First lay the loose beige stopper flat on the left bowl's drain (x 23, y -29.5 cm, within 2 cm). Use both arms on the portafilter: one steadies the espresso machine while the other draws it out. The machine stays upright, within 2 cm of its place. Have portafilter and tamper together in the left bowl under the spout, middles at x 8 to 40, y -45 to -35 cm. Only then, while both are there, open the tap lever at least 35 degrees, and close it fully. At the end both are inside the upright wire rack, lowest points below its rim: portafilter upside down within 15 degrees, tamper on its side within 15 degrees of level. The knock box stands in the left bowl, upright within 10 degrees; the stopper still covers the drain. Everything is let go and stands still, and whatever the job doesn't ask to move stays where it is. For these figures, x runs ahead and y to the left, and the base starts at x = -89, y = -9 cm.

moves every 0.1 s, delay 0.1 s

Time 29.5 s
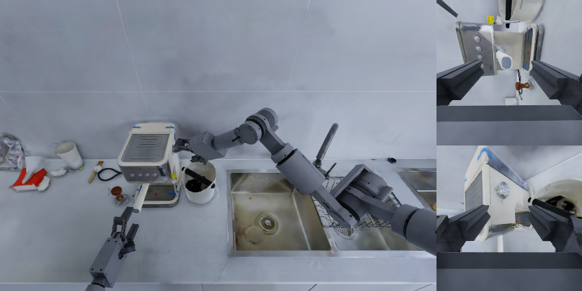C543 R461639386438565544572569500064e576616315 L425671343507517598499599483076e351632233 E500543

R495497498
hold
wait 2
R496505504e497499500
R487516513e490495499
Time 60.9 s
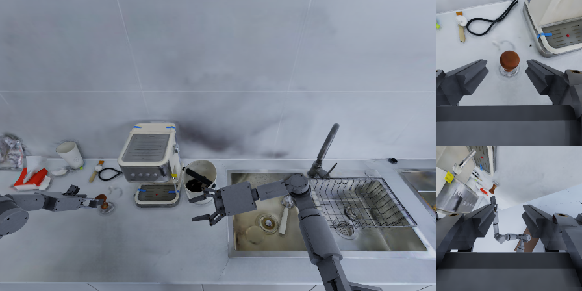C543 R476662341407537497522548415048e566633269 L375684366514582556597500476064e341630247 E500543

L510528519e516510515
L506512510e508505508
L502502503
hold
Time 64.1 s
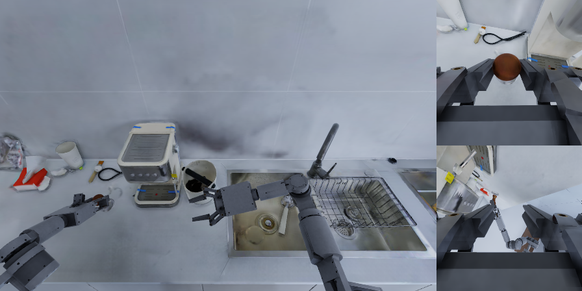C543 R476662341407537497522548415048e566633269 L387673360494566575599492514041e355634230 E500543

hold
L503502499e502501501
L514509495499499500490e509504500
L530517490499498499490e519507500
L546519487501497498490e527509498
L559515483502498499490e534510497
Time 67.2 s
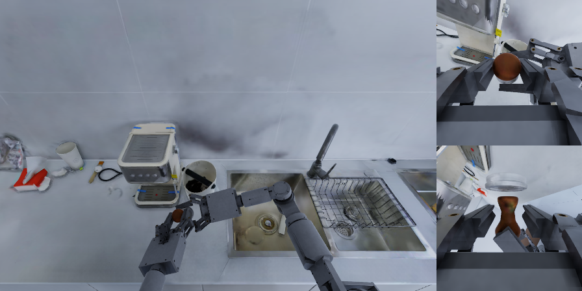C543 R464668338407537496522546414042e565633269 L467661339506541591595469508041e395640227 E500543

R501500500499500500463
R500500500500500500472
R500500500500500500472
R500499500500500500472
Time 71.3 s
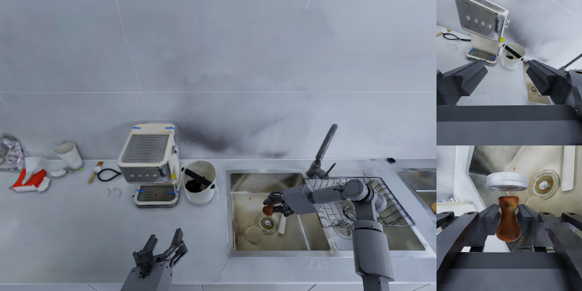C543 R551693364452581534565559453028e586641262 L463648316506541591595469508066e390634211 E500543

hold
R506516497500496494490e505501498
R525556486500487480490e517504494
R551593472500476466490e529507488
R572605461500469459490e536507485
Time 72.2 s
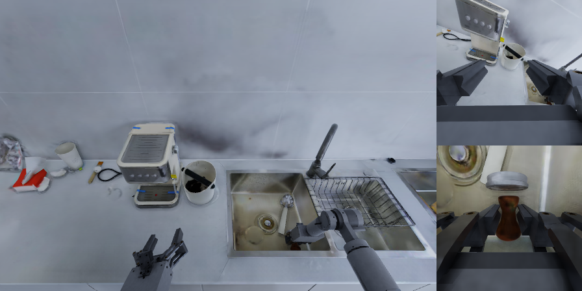C543 R584741347499598520600501500028e602645256 L463648316506541591595469508066e390634211 E500543

hold
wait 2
R500504500e501500500
R500512500e501500502
R500513500e500500502
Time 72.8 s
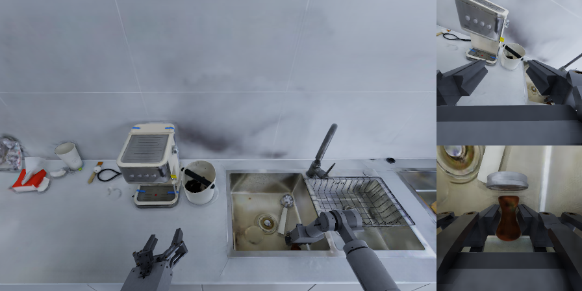C543 R584743347500598520600500501028e602645256 L463648316506541591595469508066e390634211 E500543

R500506501e500500501
hold
hold
hold
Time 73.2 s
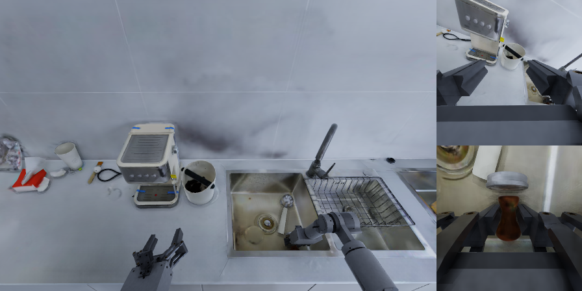C543 R584746347500598520600500501028e602645257 L463648316506541591595469508066e390634211 E500543

hold
R500500500500500500518
R500500500500500500518
R500499500500500500516
R500499500500500500506
hold
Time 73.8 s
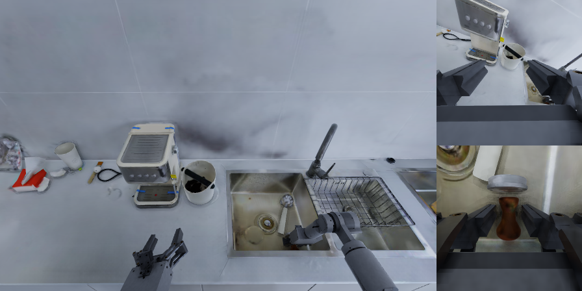C543 R584746347500598520600500501044e602645257 L463648316506541591595469508066e390634211 E500543

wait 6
R498495502501499501500e500500498
R494479507502499504500e498499496
R490460513504499507500e495499494
R489446515506497508500e493499492
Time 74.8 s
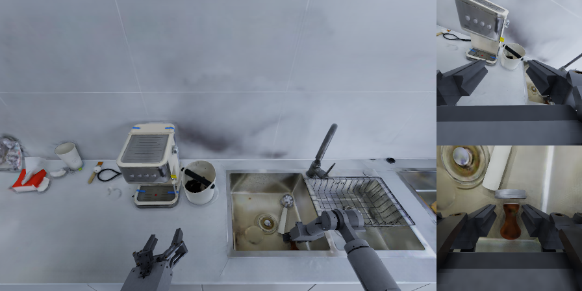C543 R582738350495597523600504502044e601644256 L463648316506541591595469508066e390634211 E500543

R492438513507496508500e492499490
R496436510508496507500e492498491
R500441505508496506500e493498491
R501453501506497504500e495499493
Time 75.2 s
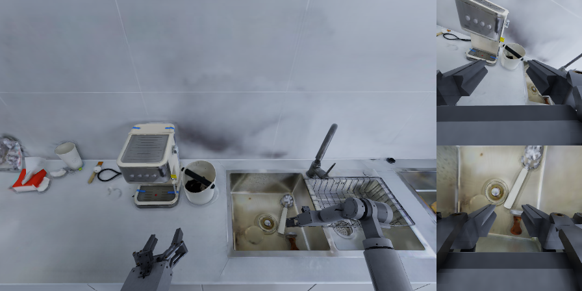C543 R580715355484593532599514509044e599644252 L463648316506541591595469508066e390634211 E500543

R501472499504498502500e497499496
R500490499e498499498
hold
hold
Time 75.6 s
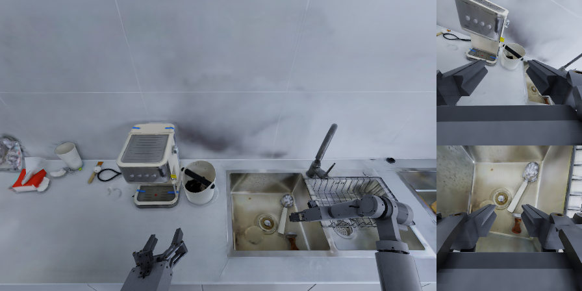C543 R580702356480590537598517513044e597644250 L463648316506541591595469508066e390634211 E500543

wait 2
R503499505501500501500e502500503
R511497520504500504500e506500508
R523492539509500507500e511501514
R537483554514502508500e515501518
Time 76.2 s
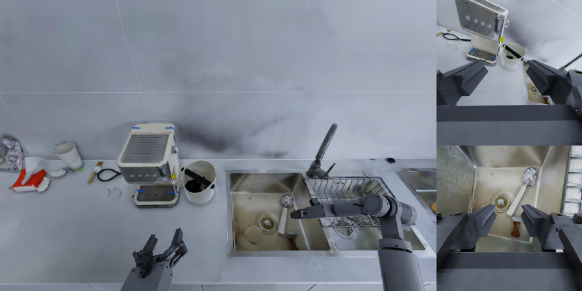C543 R583701361475588541597520515044e599644252 L463648316506541591595469508066e390634211 E500543

R551473564518505509500e518500520
R565465567521508508500e520499521
R575459562522511507500e520498520
R576458550520511505500e519498518
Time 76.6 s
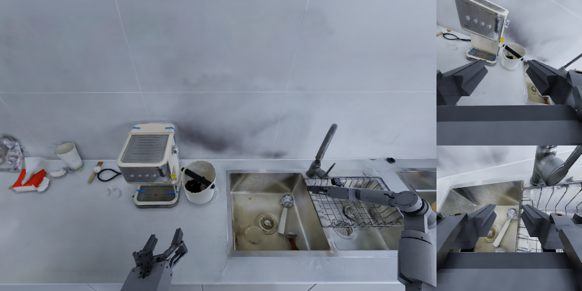C543 R607688388470569566595527514044e606644260 L463648316506541591595469508066e390634211 E500543

R566464536516510503500e515498514
R543477520509507502500e509498509
R516491507503503501500e503499504
R503498501
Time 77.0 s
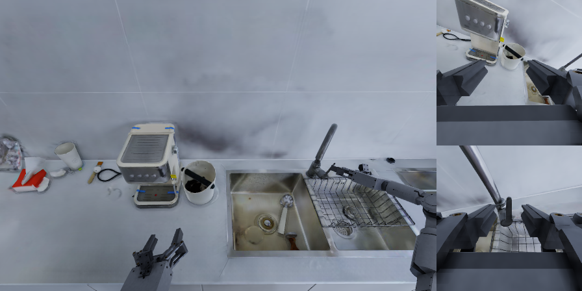C543 R631676401477554581595529508044e612643266 L463648316506541591595469508066e390634211 E500543

hold
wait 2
R498505509e498499507
R494515525e495497520
R492516527e495496522
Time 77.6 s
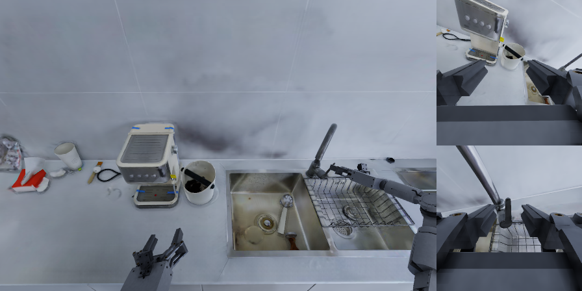C543 R630678405477553582595529508044e611643268 L463648316506541591595469508066e390634211 E500543

R495506514e497498511
R499500503
hold
hold
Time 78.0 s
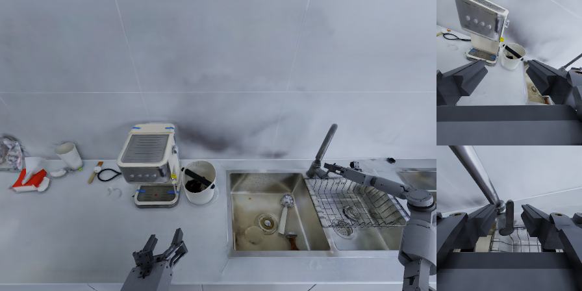C543 R628681410477553581595530508044e610642272 L463648316506541591595469508066e390634211 E500543

hold
R501500500500500500495
R501500500500500500495
R500500500500500500495
R500499500500500500494
R500500500500500500495
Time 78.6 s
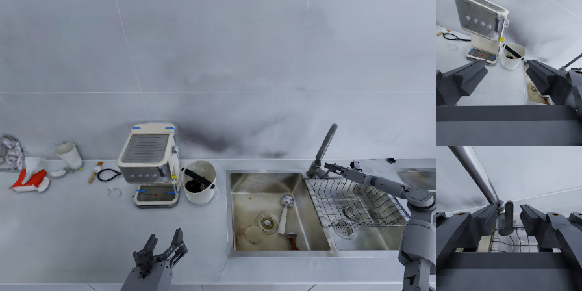C543 R628681410477553581595530508039e610642272 L463648316506541591595469508066e390634211 E500543

R500500500500500500494
R500500500500500500494
R500500500500500500495
R500500500500500500494
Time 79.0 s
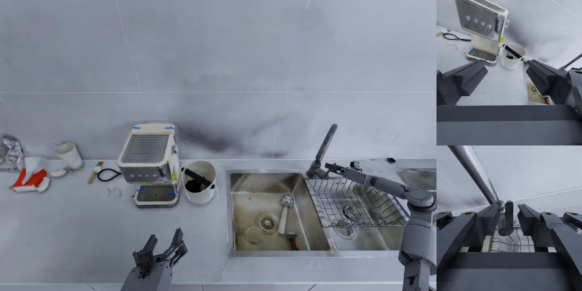C543 R628681410477553582595530508031e610642272 L463648316506541591595469508066e390634211 E500543

R500499500500500500494
R500499500500500500494
R500500500500500500494
R500500500500500500494
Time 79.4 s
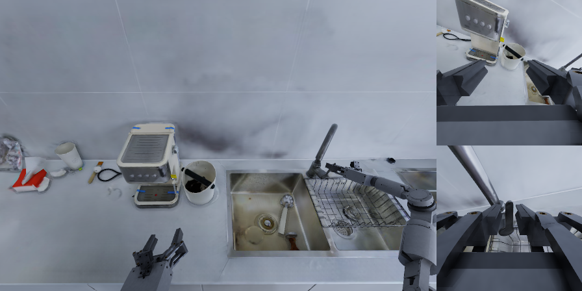C543 R628681410477553582595530508023e610642272 L463648316506541591595469508066e390634211 E500543

R500500500500500500494
R500500500500500500494
R500500500500500500494
R500499500500500500494
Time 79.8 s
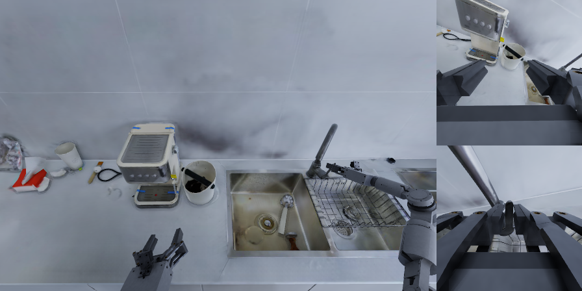C543 R629681410477553582595529507015e610642272 L463648316506541591595469508066e390634211 E500543

R500500500500500500494
R500500500500500500495
R500500500500500500495
R503502501497501508507
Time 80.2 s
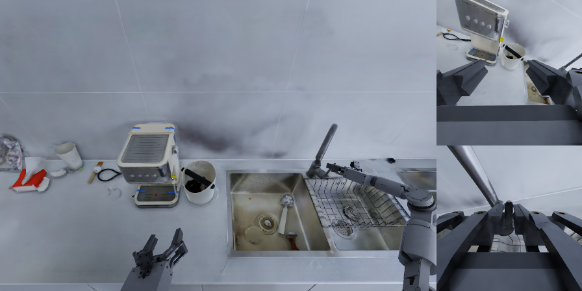C543 R629681410477553582595529507015e611642273 L463648316506541591595469508066e390634211 E500543

R506503502494501515500
R507503503493501515500
R507504503494502514500
R505502502496501510500
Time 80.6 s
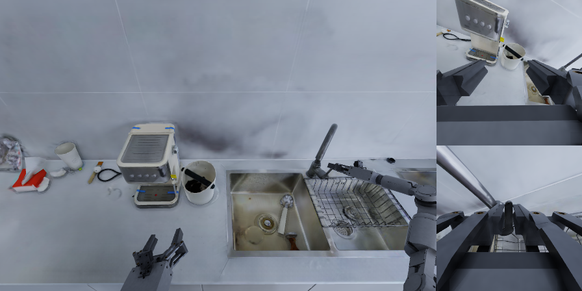C543 R631683411468555578588547503015e616640279 L463648316506541591595469508066e390634211 E500543

R504502502497501509500
R504504502496501510500
R504503502495501510500
R503501501497501506500
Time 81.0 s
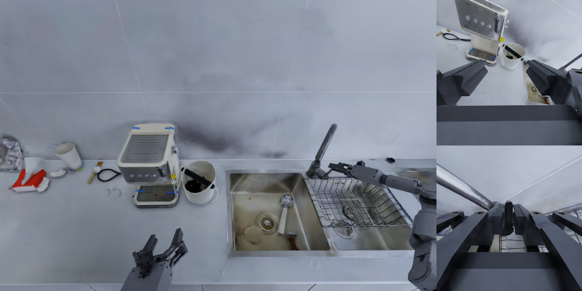C543 R632685411461554575579561498015e621638284 L463648316506541591595469508066e390634211 E500543

R503502501498501505500
R503503501497501507500
R503502501497501507500
R503502501497501507500
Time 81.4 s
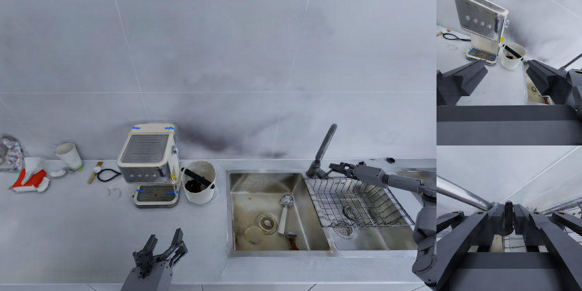C543 R633686412456553573573568494015e625636288 L463648316506541591595469508066e390634211 E500543

R502502501498500505500
R502501501498500505500
R502502500498501506500
R502502501498501506500
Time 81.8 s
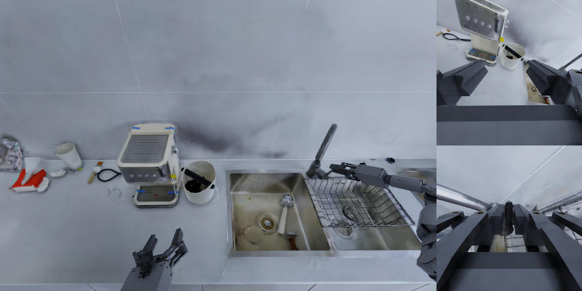C543 R634687412452552571566574491015e628634290 L463648316506541591595469508066e390634211 E500543

R502502501498501506500
R502502501498501505500
R502502500498500504500
R502502500498500505500
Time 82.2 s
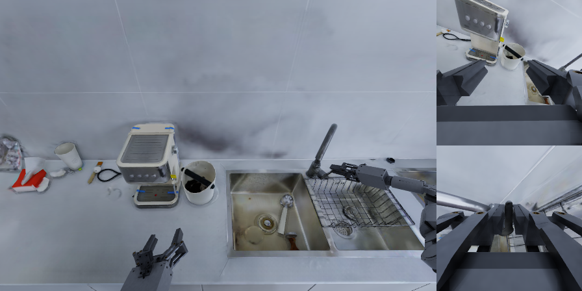C543 R634689412449550570560579487015e632632293 L463648316506541591595469508066e390634211 E500543

R502502501497501506500
R502502501497501506500
R501502500498500505500
hold
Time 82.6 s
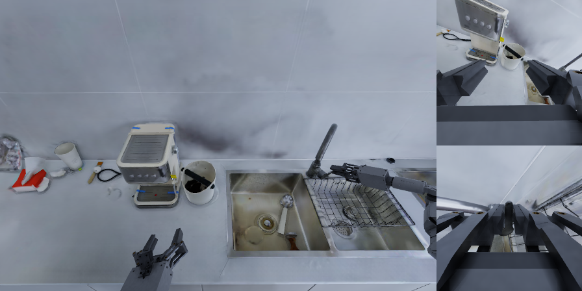C543 R635690412445548568553583484015e635630295 L463648316506541591595469508066e390634211 E500543

hold
hold
hold
R499496500503500492500
R497492500507499484500
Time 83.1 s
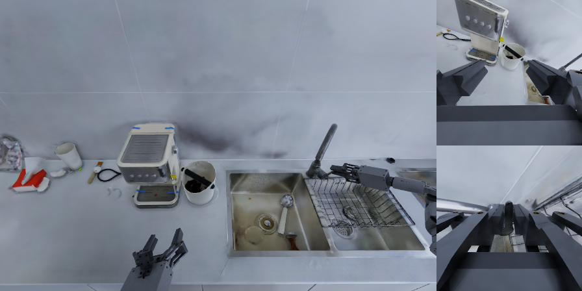C543 R635690412445549568554583484015e635630295 L463648316506541591595469508066e390634211 E500543

R494493499508498483500
R494492498507498483500
R494492498507498483500
R494493498507498483500
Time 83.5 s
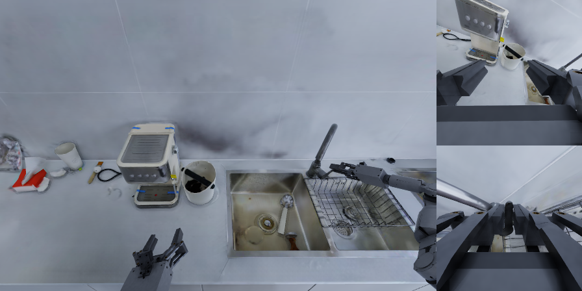C543 R633686411457553573574567495015e625636287 L463648316506541591595469508066e390634211 E500543

R493494498507498483500
R492494497507498483500
R492495497508499483500
R492495497508499483500
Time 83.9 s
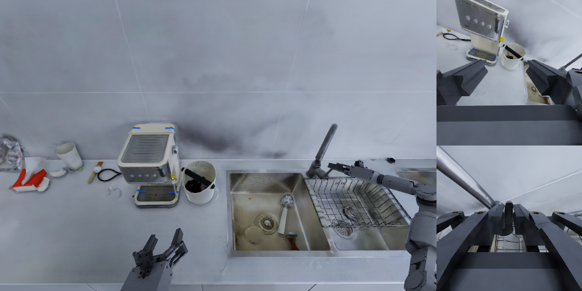C543 R631683411469554578589545504015e616640279 L463648316506541591595469508066e390634211 E500543

R494497497505499488500
R496499498502499494500
R496499499502499495500
R497499499503499494500
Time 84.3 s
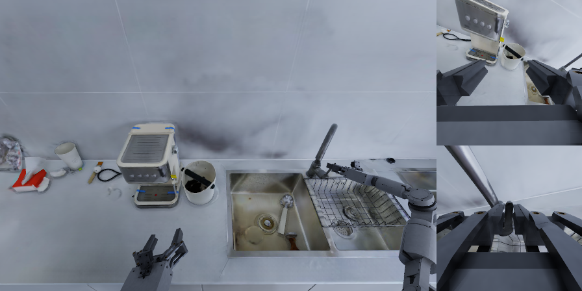C543 R629681410477553582595529508015e610642273 L463648316506541591595469508066e390634211 E500543

R497499498502500494500
R498499499
hold
hold
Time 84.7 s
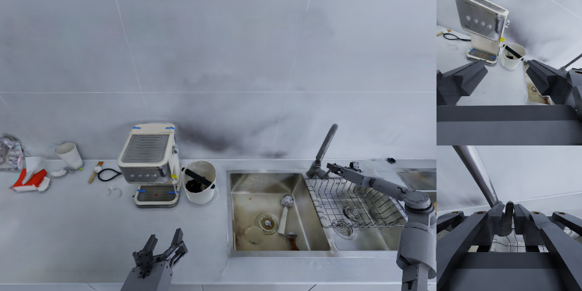C543 R629681410481552583597523507015e608643270 L463648316506541591595469508066e390634211 E500543

hold
R499500500500499500531
R498500500500499500531
R499500500500500500522
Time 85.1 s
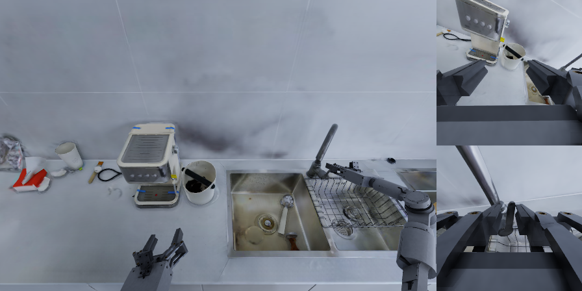C543 R628681410480552583597523508023e608643270 L463648316506541591595469508066e390634211 E500543

R500501500500500500505
hold
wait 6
R497503493499500499500e499501493
R488513476496500496500e496503476
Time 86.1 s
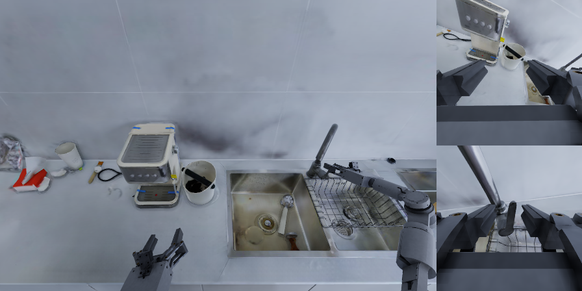C543 R627681409480552583597523509044e608643268 L463648316506541591595469508066e390634211 E500543

R477522456493500493500e491504456
R467522442492500492500e488502441
R460515434493501492500e486498432
R457504434495501494500e485492430
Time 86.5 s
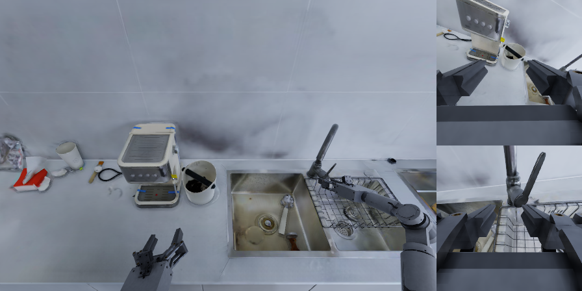C543 R616688390486562578599514506044e604643250 L463648316506541591595469508066e390634211 E500543

R458494442498501496500e486488437
R466489455e488487450
R479491472500501499500e492490470
R493496490e497496489
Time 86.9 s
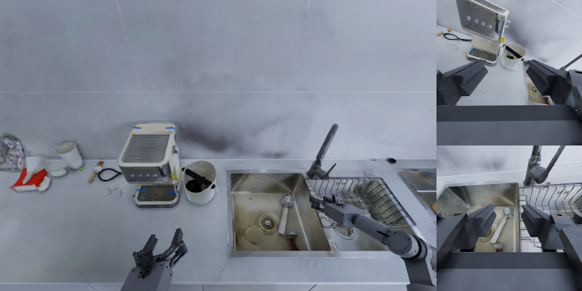C543 R600685368490564576599510504044e599640227 L463648316506541591595469508066e390634211 E500543

R500500498
hold
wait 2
R494509499497499501500e501502505
R478534496490498503500e503505516
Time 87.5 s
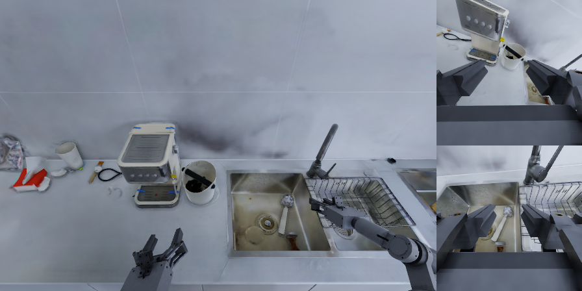C543 R599686366491565576599510504044e599639225 L463648316506541591595469508066e390634211 E500543

R463560490482496504500e504509528
R459575482476495501500e505511539
R466577475473496497500e505510546
R482570471473498493500e505508548
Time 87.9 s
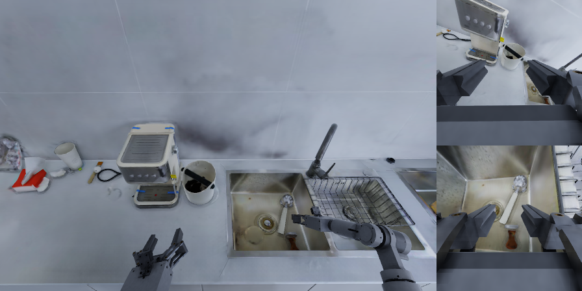C543 R584713359485584552599514505044e600642237 L463648316506541591595469508066e390634211 E500543

R499555472476500490500e504505545
R510537478482501489500e503502537
R510519488489501492500e502501523
R505505497496500497500e501500509
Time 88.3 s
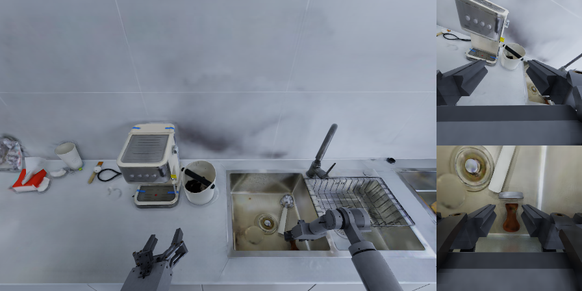C543 R583735348498597523600502501044e602645253 L463648316506541591595469508066e390634211 E500543

hold
hold
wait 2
R500510498e501500498
R501530494500499500500e502500497
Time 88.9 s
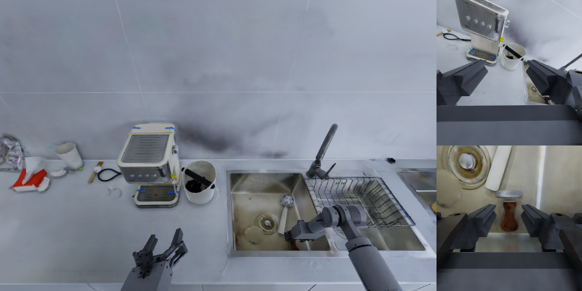C543 R584736348499598521600501501044e602645256 L463648316506541591595469508066e390634211 E500543

R502532493e503500497
R501515496e501500498
R500503500
hold
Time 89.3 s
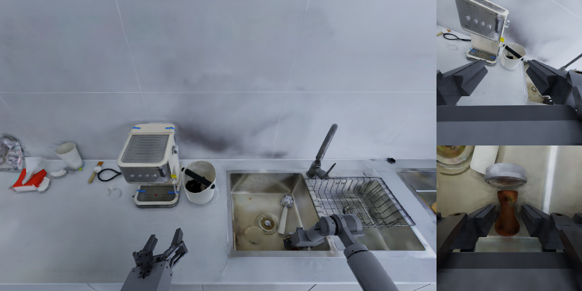C543 R585746345499598520600501501044e602645255 L463648316506541591595469508066e390634211 E500543

hold
hold
hold
R500499500500499500460
R500499500500499500460
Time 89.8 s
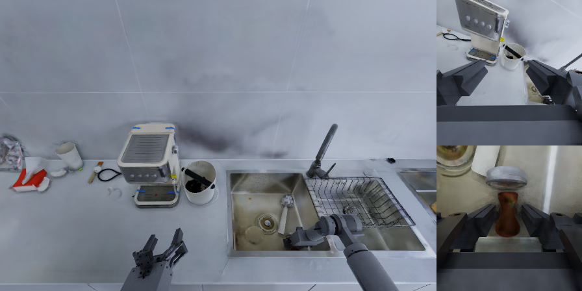C543 R585746345499598520600501502038e602645255 L463648316506541591595469508066e390634211 E500543

R500500500500500500467
R500500500500500500471
R500500500500500500471
R500500500500500500471
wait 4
R499493501e499500499
R498477505501499500490e496499498
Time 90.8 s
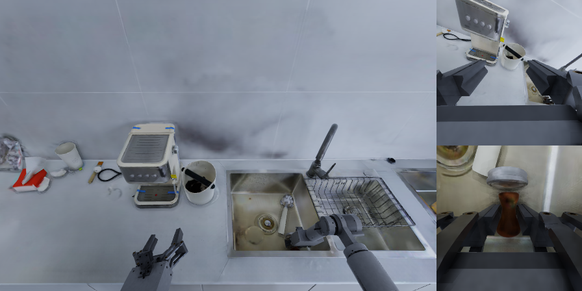C543 R584745345499598520600501502029e602645255 L463648316506541591595469508066e390634211 E500543

R496458509502499500490e492499497
R496443508502500500490e488499497
R498436504502500500490e486498497
R501436498503501500490e486498496
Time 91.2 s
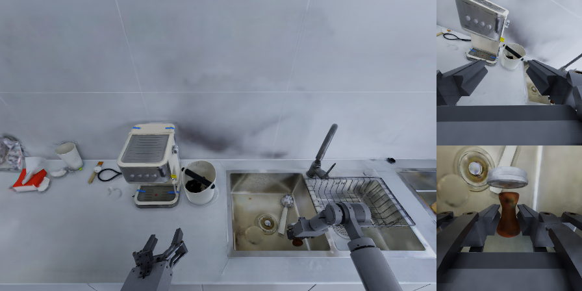C543 R583726348499597523600500503029e599644254 L463648316506541591595469508066e390634211 E500543

R503442493e487498496
R504455491501502500490e490498498
R503473493e494499498
R500490497e498499499
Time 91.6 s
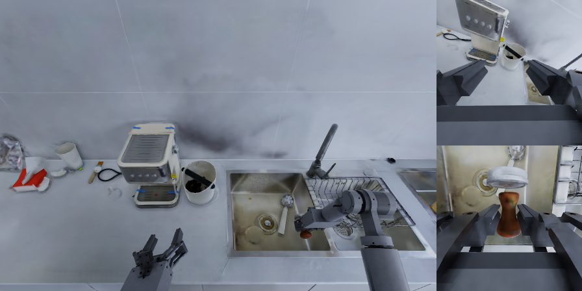C543 R585704346500597525600500501029e594644253 L463648316506541591595469508066e390634211 E500543

hold
hold
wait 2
R511499510e507501509
R537496534e522501534
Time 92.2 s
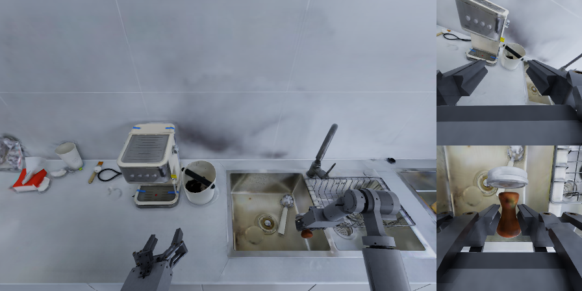C543 R585702346499597525600500501029e595643255 L463648316506541591595469508066e390634211 E500543

R565486560501502499490e537498559
R576473572502504500490e543491571
R568463567504504502490e540485565
R545470545504503502490e527487542
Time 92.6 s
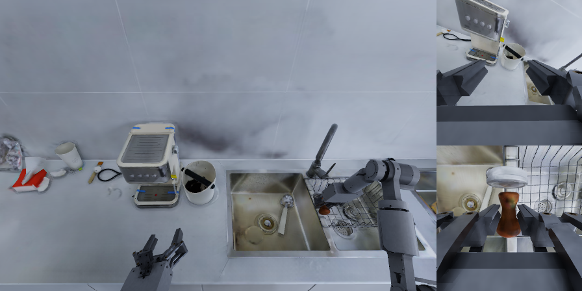C543 R611695370500596527600500498029e608642276 L463648316506541591595469508066e390634211 E500543

R517487518e511494517
R502497503
hold
hold
